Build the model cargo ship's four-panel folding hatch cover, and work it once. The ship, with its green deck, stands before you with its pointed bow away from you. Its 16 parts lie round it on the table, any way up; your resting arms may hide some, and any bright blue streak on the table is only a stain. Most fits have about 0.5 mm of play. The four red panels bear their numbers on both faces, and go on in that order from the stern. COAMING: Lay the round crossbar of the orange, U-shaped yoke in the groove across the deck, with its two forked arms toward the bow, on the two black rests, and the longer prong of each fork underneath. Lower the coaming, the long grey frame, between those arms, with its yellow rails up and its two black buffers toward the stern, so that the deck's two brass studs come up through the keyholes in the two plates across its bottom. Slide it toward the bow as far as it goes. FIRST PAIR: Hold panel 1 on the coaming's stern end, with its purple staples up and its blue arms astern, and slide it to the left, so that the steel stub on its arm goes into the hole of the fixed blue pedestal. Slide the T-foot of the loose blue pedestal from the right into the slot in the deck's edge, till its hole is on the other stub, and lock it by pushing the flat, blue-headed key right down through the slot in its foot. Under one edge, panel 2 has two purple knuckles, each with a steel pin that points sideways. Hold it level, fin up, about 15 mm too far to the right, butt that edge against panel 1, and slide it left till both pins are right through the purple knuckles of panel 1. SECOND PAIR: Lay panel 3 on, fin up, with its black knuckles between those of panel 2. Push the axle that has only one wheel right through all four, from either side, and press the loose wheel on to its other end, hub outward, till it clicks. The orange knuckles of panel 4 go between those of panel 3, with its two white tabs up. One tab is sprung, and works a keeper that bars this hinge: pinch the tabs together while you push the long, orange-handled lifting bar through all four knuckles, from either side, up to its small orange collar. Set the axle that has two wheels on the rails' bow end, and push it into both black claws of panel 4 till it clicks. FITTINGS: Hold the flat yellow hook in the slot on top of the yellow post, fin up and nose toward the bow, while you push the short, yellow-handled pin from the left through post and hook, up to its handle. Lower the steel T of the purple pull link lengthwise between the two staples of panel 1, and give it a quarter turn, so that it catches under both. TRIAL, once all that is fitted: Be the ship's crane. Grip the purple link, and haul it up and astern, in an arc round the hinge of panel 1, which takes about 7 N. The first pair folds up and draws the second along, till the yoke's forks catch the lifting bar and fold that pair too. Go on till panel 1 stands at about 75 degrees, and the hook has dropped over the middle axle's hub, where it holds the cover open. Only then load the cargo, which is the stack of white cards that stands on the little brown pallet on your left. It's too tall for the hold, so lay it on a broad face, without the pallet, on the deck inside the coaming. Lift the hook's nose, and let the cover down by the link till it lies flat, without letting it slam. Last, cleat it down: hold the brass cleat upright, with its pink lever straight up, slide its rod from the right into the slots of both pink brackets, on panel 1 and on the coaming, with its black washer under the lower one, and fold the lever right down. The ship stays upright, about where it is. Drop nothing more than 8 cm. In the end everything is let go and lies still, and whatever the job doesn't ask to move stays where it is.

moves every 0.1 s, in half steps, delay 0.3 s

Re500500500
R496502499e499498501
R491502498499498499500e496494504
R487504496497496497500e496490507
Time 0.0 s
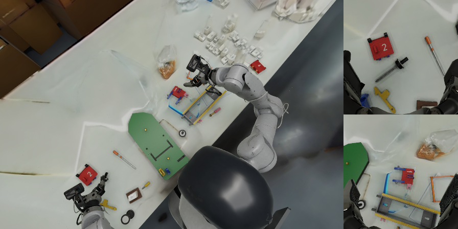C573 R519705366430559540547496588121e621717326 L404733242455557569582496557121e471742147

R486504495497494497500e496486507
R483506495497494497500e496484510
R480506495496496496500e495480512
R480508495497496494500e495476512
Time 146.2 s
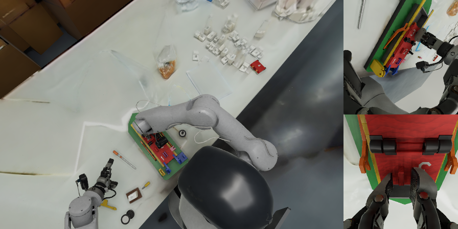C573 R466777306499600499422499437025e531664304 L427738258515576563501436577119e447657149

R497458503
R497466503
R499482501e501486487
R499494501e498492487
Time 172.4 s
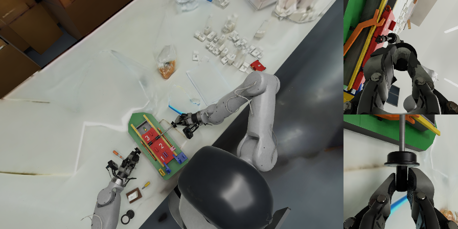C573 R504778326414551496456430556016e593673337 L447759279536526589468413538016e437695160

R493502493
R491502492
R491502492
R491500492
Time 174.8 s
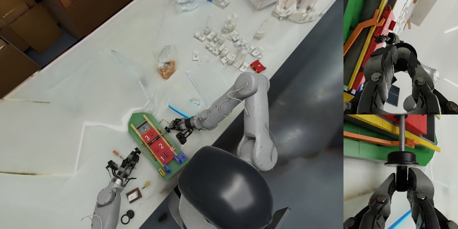C573 R494778318414551496456430556016e584675338 L447759279536526589468413538016e437695160

R495502493
R494500492
R492502490
R491500492
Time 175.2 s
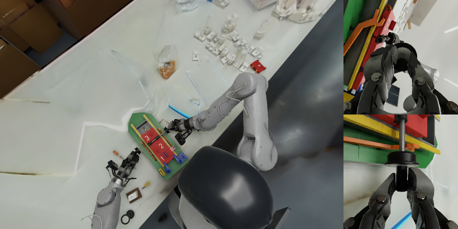C573 R493778317414551496456430556016e583676338 L447759279536526589468413538016e437695160

R491500492
R491500492
R490502491
R494502492
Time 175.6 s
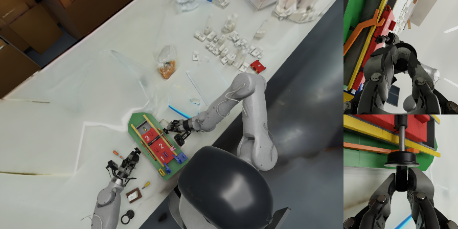C573 R491778316414551496456430556016e582676338 L447759279536526589468413538016e437695160

R492500490
R492500488
R492500488
R495502490
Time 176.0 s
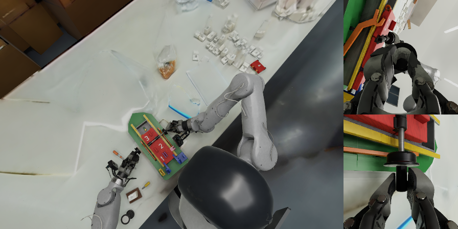C573 R490778315414551497456430556016e580676338 L447759279536526589468413538016e437695160

R495502490
R494502489e501510501
R491502489e501510501
R494500492
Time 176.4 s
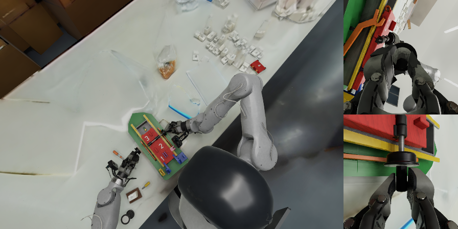C573 R488778314414551496456430556016e579677338 L447759279536526589468413538016e437695160

R495502493
R494502492
R491502489
R492502490
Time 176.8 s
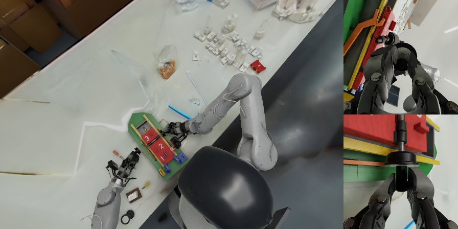C573 R487778312414551496456430556016e578678338 L447759279536526589468413538016e437695160

R495502493
R495502493
R495502493
R497500494
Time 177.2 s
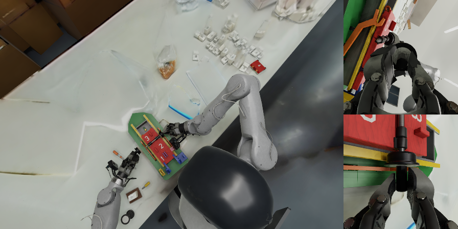C573 R485778311414551496456430556016e577678338 L447759279536526589468413538016e437695160

hold
hold
hold
hold
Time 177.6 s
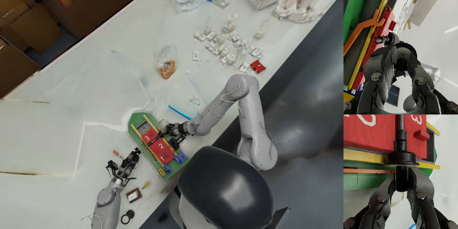C573 R484778311414551496456430556016e576679338 L447759279536526589468413538016e437696160

hold
L501520501
L504540504
L515564508
L520576510
L523562510
L522540512
L513518509
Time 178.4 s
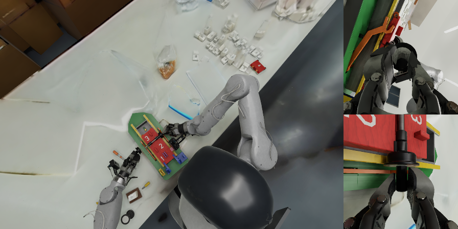C573 R484778310414551496456430556016e576679338 L448767280536526590468413537016e436699164

L506508503
hold
hold
hold
